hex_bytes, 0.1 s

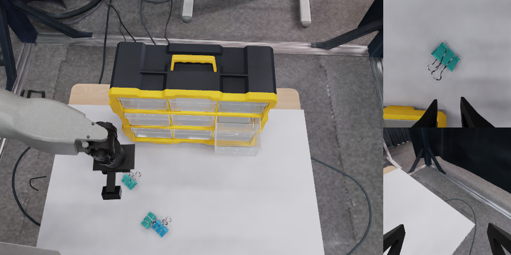R 209 718 -17, 69 37 62, 67 0 -75, 89. L -195 850 260, 1 100 2, -100 1 -4, 25. Camera 948, 0 91 41, 100 0 0

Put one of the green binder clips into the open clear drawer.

8008008008008008000038047FA7FF7F57AF8D2A9B
